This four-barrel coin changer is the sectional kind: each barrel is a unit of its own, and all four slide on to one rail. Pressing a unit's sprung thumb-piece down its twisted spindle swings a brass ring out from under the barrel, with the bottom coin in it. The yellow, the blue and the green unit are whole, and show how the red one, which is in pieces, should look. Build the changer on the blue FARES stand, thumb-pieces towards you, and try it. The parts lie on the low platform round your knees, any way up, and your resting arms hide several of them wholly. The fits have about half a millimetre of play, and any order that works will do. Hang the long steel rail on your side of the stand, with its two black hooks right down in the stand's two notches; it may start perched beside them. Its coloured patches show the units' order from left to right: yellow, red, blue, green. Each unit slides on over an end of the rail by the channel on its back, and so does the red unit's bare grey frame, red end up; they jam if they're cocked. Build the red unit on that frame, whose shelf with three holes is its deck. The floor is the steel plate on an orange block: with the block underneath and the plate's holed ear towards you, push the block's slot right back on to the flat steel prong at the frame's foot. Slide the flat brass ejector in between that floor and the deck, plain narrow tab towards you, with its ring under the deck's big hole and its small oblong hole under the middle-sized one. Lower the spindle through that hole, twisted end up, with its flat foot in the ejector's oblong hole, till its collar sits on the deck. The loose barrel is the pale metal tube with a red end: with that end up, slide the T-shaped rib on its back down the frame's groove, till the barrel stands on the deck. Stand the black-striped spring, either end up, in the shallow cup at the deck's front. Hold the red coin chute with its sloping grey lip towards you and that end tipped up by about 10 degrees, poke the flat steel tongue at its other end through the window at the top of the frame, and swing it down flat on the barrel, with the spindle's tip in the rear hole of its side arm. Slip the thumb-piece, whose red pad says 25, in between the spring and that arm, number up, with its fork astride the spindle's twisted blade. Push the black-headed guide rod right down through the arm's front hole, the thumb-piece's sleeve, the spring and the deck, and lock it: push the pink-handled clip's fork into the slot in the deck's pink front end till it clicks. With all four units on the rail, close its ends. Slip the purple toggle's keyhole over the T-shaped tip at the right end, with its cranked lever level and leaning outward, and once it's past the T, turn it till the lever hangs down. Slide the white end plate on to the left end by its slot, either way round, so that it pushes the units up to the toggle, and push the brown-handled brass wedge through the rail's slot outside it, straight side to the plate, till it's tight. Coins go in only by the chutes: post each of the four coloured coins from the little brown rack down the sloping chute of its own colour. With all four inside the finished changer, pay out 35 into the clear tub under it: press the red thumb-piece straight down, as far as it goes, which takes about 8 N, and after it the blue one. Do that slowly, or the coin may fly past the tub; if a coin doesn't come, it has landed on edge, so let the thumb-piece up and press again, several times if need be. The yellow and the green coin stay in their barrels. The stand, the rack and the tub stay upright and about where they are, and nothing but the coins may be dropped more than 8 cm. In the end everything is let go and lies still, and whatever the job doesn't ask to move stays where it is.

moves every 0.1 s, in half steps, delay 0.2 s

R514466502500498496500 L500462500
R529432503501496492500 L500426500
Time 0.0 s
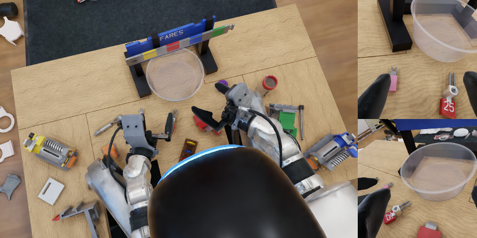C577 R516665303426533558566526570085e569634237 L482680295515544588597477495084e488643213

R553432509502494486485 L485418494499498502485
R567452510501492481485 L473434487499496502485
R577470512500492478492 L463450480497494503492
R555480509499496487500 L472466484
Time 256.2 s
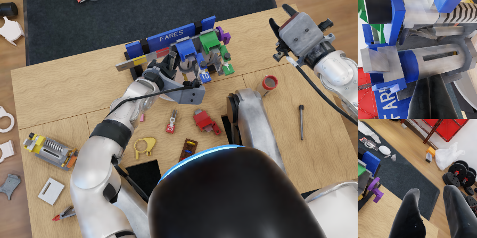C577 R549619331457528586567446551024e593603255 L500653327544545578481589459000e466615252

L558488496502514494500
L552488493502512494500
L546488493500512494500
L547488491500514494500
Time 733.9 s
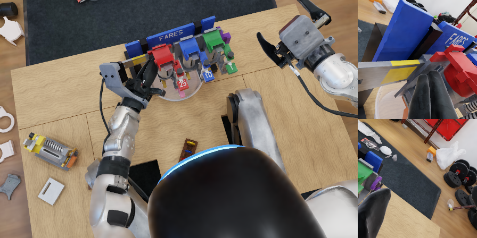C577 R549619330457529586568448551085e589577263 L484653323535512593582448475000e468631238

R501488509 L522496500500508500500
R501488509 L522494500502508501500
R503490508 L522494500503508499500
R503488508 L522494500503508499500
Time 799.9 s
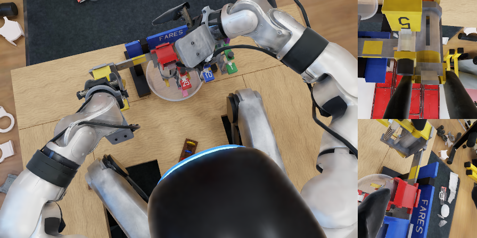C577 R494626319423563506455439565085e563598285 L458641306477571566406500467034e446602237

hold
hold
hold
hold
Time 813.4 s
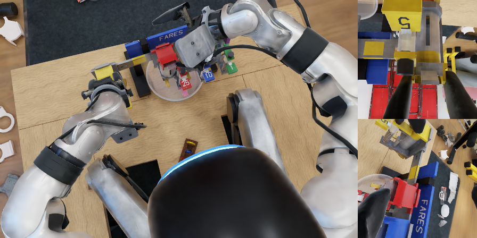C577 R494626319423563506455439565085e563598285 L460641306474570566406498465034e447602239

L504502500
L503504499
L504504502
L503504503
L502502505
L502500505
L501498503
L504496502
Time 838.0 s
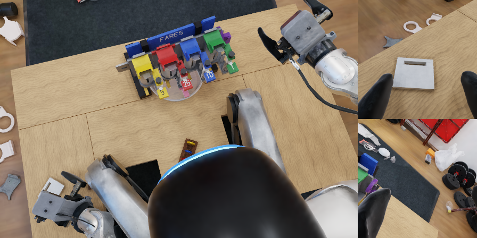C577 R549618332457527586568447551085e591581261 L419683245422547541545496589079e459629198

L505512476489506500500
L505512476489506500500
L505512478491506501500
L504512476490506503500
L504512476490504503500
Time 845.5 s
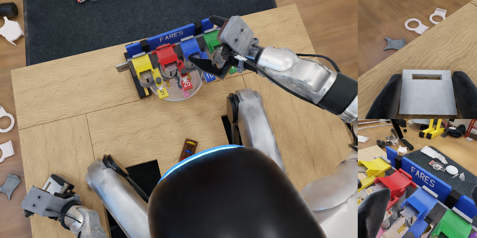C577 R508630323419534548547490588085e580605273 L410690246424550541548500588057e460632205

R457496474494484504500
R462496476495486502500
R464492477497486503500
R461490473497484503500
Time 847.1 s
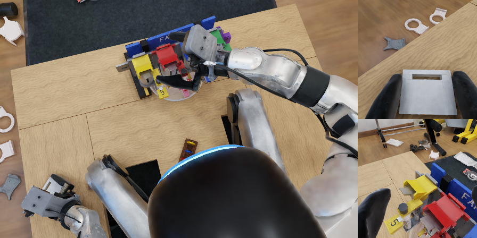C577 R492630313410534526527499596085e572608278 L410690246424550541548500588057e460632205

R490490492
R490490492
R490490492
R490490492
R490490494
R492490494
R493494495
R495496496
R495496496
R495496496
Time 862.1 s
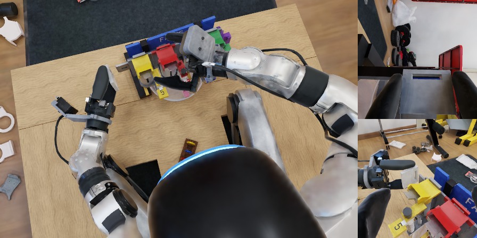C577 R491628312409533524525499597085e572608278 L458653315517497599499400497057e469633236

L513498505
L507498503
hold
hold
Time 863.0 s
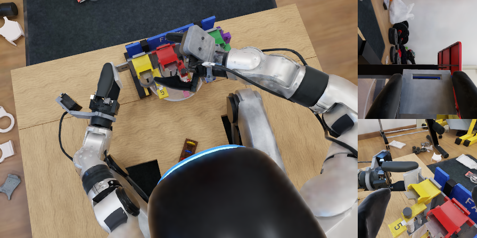C577 R491628312409533524525499597085e572608278 L460653316517497599500400497057e470634236

hold
hold
hold
hold
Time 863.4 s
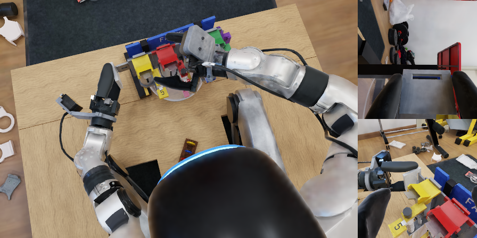C577 R491628312409533524525499597085e572608278 L460653316516497599500400497057e471634236

L504500502
L506502502498502499490
L507502503
L507502503
L507500503
L509498504
L509498504
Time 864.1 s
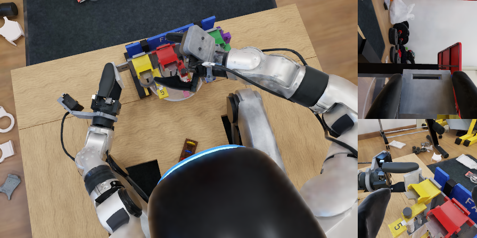C577 R491628312409533524525499597085e572608278 L461653316517498599499400498057e471634236

L510500502
L508498501
L506498500
L506498500
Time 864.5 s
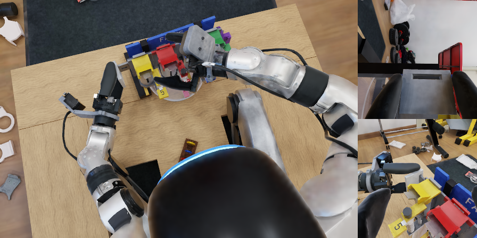C577 R491628312409533524525499597085e572608278 L462653316516498599500400498057e472634236

L506498500
L506500500
L506498500
L506500500
L506498500
L506498500
L506498500
L506500500
L506500500
L504498500
hold
L504498500
L504498500
L504498500
L504500500
L504498500
L504500502
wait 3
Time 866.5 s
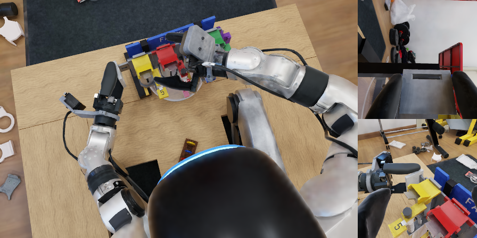C577 R491628312409533524525499597085e572608278 L462653316516498599500400498057e472635236

hold
L507500503499502502490
L513500505501504503490
L515500506
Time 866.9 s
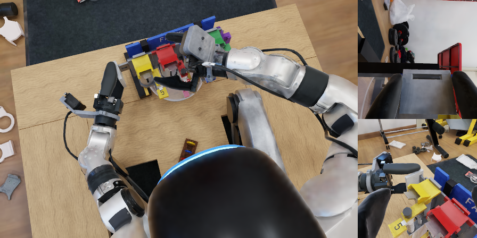C577 R491628312409533524525499597085e572608278 L462653317516498599500400498057e472634236

L517500505500506500490
L517500505
L517500505
L519500506
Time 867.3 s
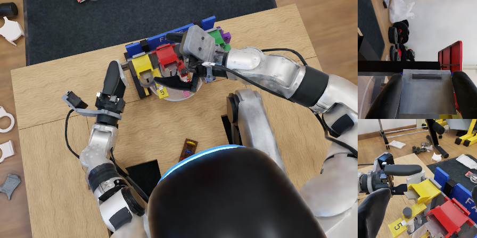C577 R491628312409533524525499597085e572608278 L464653317518497598500400497057e473634237

L521500506
L520500504
L518500503
L520500504500504500490
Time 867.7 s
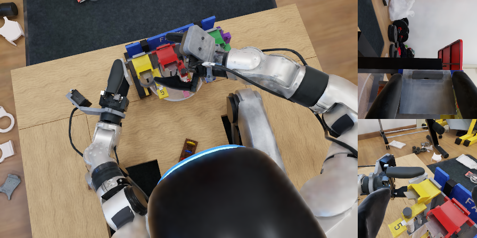C577 R491628312409533524525499597085e572608278 L466653318518498598499400498057e474634237

L520500504
L522500505
L526500506
L524500505
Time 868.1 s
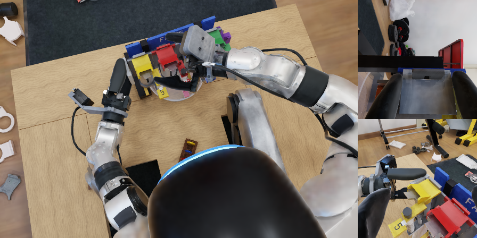C577 R491628312409533524525499597085e572608278 L467653319518498598500400498057e475635237

L520500504
L518500503
L519500501500506500490
L519500501500506500490
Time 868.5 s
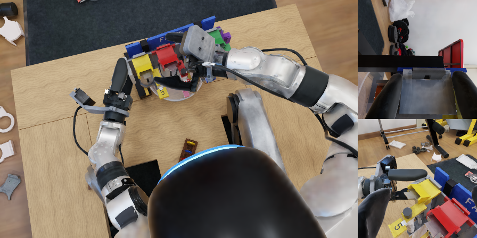C577 R491628312409533524525499597085e572608278 L468653319517497598500400497057e475635237

L518500503500506500490
L518500503500506500490
L519500501498506499490
L519500501498506499490
L518500503499506497490
L518500503499506497490
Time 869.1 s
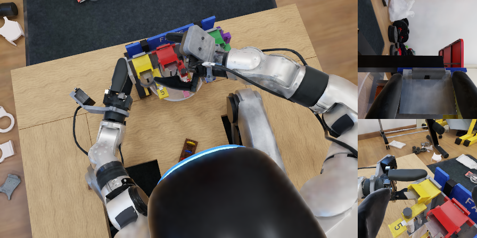C577 R491628312409533524525499597085e572608278 L468653319518498598501400498057e475635237

L518500503499506497490
L518500503
L518500503
L512500503501504498490
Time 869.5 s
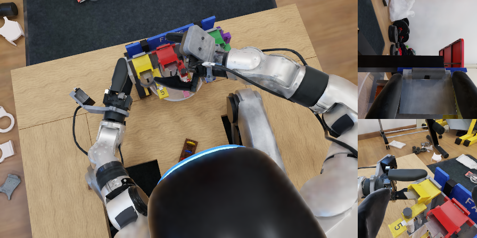C577 R491628312409533524525499597085e572608278 L468653319518498598501400497057e475635237

L506500500500502500490
L502498501
L504498502499500502514
L508500501500502500512
L504498502500500500509
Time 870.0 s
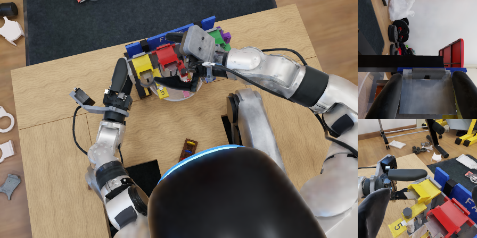C577 R491628312409533524525499597085e572608278 L468653319519497598500400497062e475635237

hold
hold
hold
hold
hold
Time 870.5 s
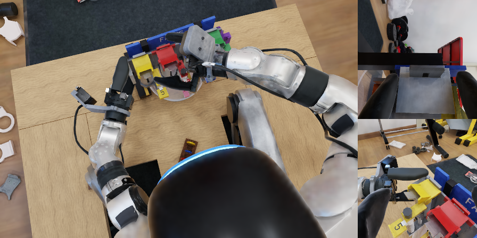C577 R491628312409533524525499597085e572608278 L469653319519497598500400497067e475635237

hold
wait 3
L497502492
L497502486
L494500474
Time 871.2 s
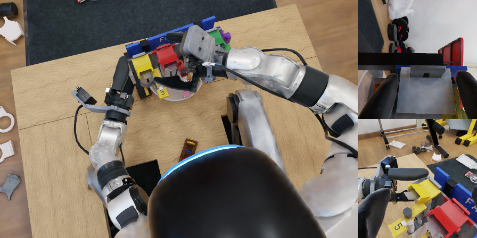C577 R491628312409533524525499597085e572608278 L469654318519498598500400498067e476636236

L492496467
L470494457501496509469
L447492455502492516469
L455492468502492516481
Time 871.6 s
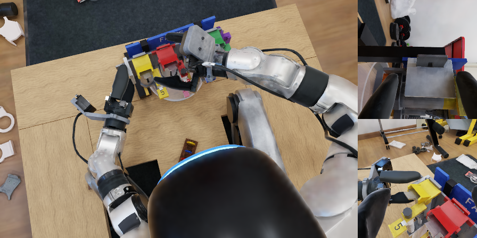C577 R491628312409533524525499597085e572608278 L467655312518499598503400499048e476638231

L446490480501488520500
L431488483501486524500
L429494484498486525500
L428492481498484527500
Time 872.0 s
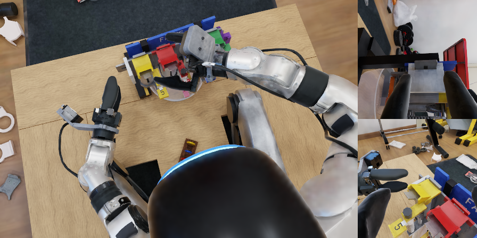C577 R491628312409533524525499597085e572608278 L457653308512501599515401499037e473639227

L424490480497484529500
L428488479498484527500
L428484479499484528500
L426478476501484530500
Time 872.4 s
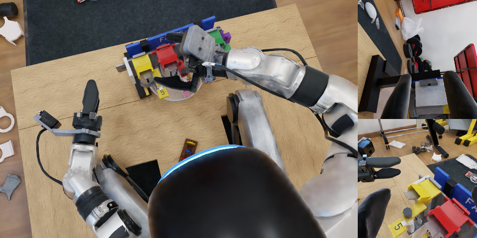C577 R491628312409533524525499597085e572608278 L446652305505504600529404502037e470638226

L432478476499486528500
L433474475499486530500
L429468473498486532500
L434470475499486530500
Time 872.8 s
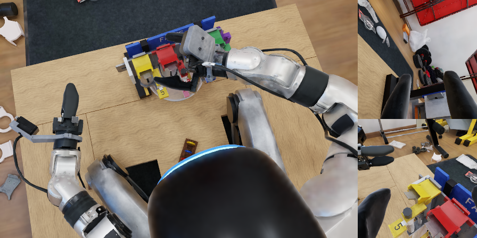C577 R491628312409533524525499597085e572608278 L436648302497504600543410505037e465636224

L433472473499486530500
L429470467498484536500
L440476471497486529500
L444484468494486530500
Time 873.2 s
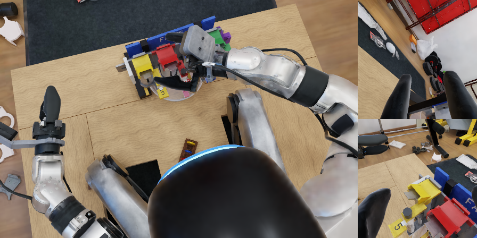C577 R491628312409533524525499597085e572608278 L425643298489503599558419509037e462634222

L438482462493484534500
L434492451490482541500
L441506448485482541500
L454530444481482540500
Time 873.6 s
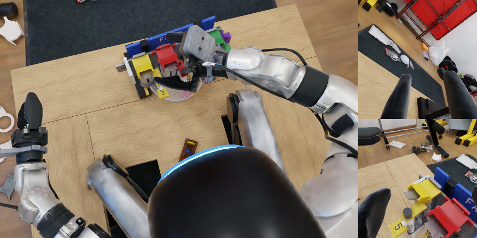C577 R491628312409533524525499597085e572608278 L415641291480505598573434519037e459633218

L463548442478484538500
L474538457484488528500
L487544458484492524500
L494552452482494523500
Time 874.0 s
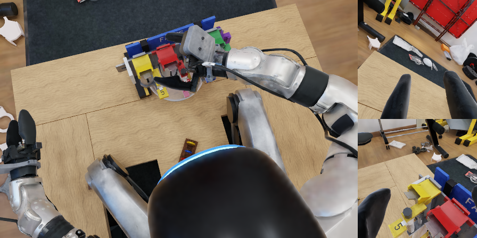C577 R491628312409533524525499597085e572608278 L411648284472511595581450530037e460634214

L496560446479494524500
L502558447479496524500
L509560445479498524500
L515560443478498521500
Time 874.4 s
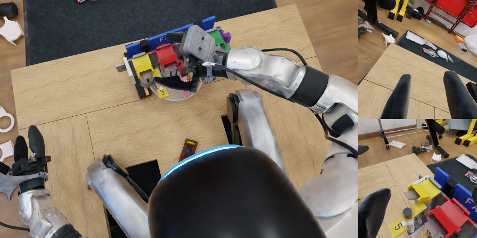C577 R491628312409533524525499597085e572608278 L412658277468517593585463536037e463635210

L505538461485498515500
L510536459485502515500
L519544449484504517500
L529554440481506520500
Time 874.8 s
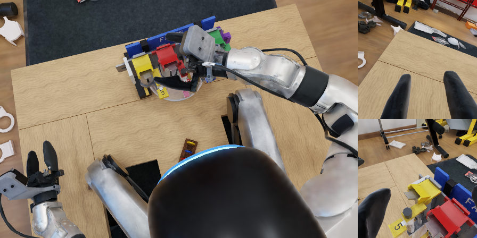C577 R491628312409533524525499597085e572608278 L416667269467523592589475538037e467637206

L517536457485504515500
L523532455486506514500
L532538448484508513500
L540546439481510516500
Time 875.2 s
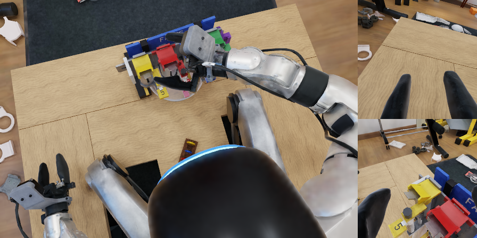C577 R491628312409533524525499597085e572608278 L420673263468526591592484537037e469637202

L525530454487506512500
L530526454488508513500
L541530448487512510500
L548534442485514511500
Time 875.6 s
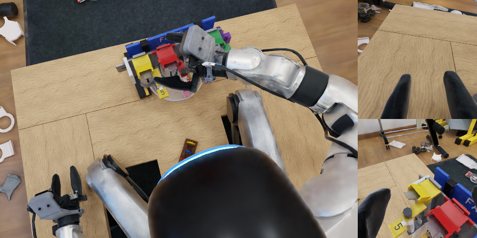C577 R491628312409533524525499597085e572608278 L428679255472530591595493532037e473638198

L535528452487510510500
L530522458489508506500
L529518460490508504500
L529516460490508504500
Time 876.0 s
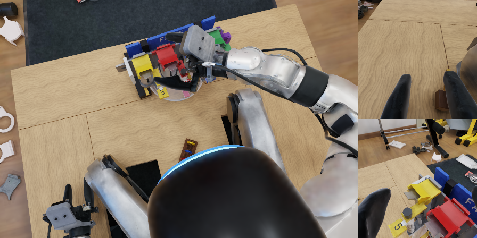C577 R491628312409533524525499597085e572608278 L434682250476533591597498526037e475637195

L525512465491508505500
L519510469494506504500
L516512472494504504500
L512514470492504503500
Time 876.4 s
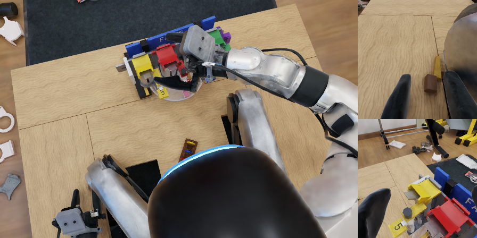C577 R491628312409533524525499597085e572608278 L439684246480534592598501521037e477637194

L513514469490504503500
L513514469491502501500
L512512470491502501500
L508510475493502501500
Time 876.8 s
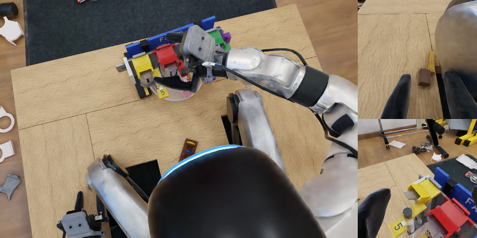C577 R491628312409533524525499597085e572608278 L441685245481535592598502519037e478637193

L505510478493502501500
L501508481493500501500
L499510480494500500500
L499508480494500500500
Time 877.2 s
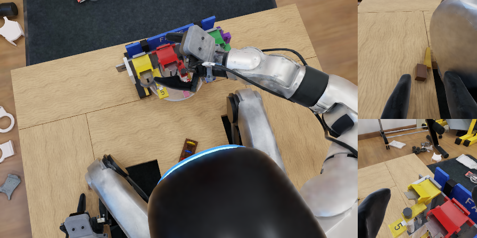C577 R491628312409533524525499597085e572608278 L443685244482536592598502518037e478637193

L499508480494498500500
L497506481494498500500
L497506481494498500500
L498508480494498500500
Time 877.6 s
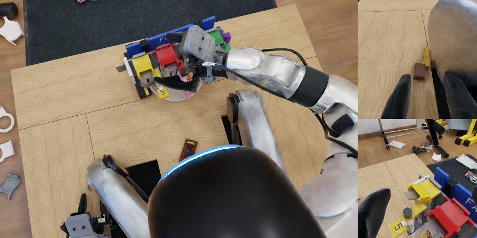C577 R491628312409533524525499597085e572608278 L443685244483536592598502518037e478637193

L498508480495498502500
L498508480495498502500
L498508480494498500500
L497508481494498500500
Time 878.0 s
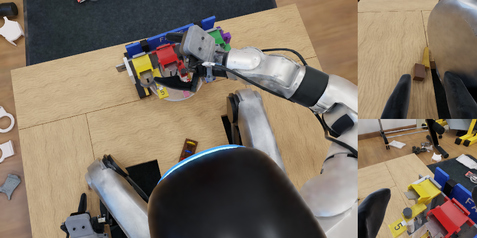C577 R491628312409533524525499597085e572608278 L443685244483536592598502518037e479637193

L497506481494498500500
L497506481494498500500
L497506481494500500500
L498508480494500500500
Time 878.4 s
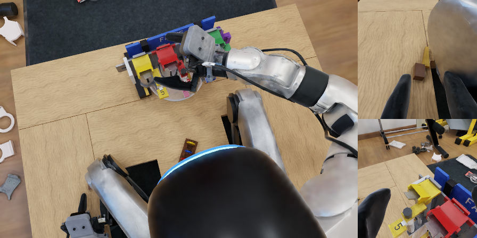C577 R491628312409533524525499597085e572608278 L443685244483536592598502518037e479637193

L498508480493498501500
L496508479493498501500
L497506481
L499508482
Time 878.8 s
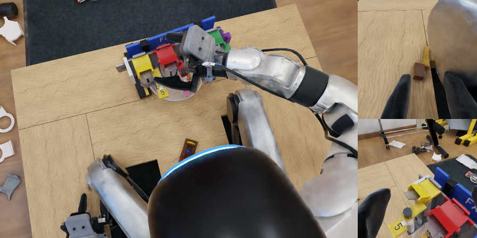C577 R491628312409533524525499597085e572608278 L443685244482536592598502518037e479637192

L499508482
L498508480
L498508480
L498508480
L498508480
L498508480
L498506480
L498506480
L497506481
L497508481
L497508481
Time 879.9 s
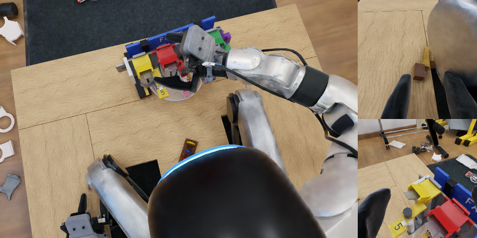C577 R491628312409533524525499597085e572608278 L443685244483536592598502518037e479637192

L497508481
L497508481
L498508480
L497508481
L497508481
L497508481
L498508480
L497508481
L497508481
L498508480
L497508481
L497508481
L497508481
L497508481
L497508481
L497508481
L497508481
L497508481
L497506481
L498506484
L498506484
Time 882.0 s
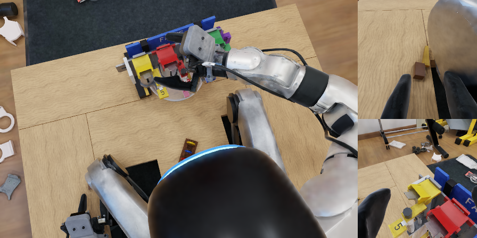C577 R491628312409533524525499597085e572608278 L443685243483537591598502518037e479637192

L497504486
L497506486
L497506486
L497506486
L497506486
L496504488
L496504488
L496504488
L496504488
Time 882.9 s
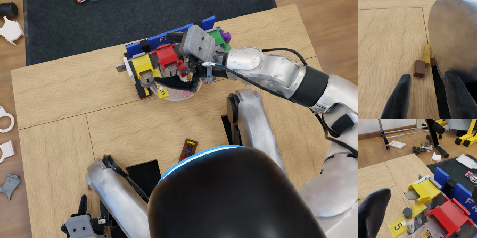C577 R491628312409533524525499597085e572608278 L443685243482537591598502518037e479637192

L496504488
L496504488
L496502488
L496502488
L496502488
L496504488
L496504488
L496504488
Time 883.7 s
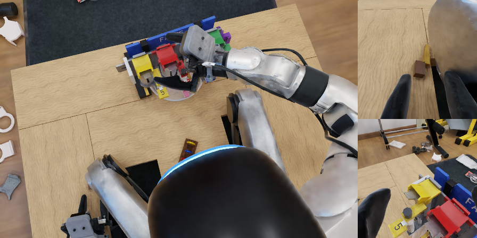C577 R491628312409533524525499597085e572608278 L443685243482538591598502518037e479637192

L496504488
L496504488
L496504488
L498504488
L498504488
L498504488
L498504488
L498504488
L498504488
L497504490
L497504490
L498504488
L498502488
L497502490
L497502490
L497502492
L497502492
L497502492
L497502492
L497502492
L497502492
L497502492
L497502492
L499502493
L500502494
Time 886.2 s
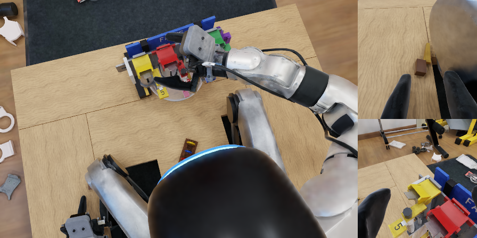C577 R491628312409533524525499597085e572608278 L443685242482538591598503518037e479637192

L500502494
L500502496
hold
hold
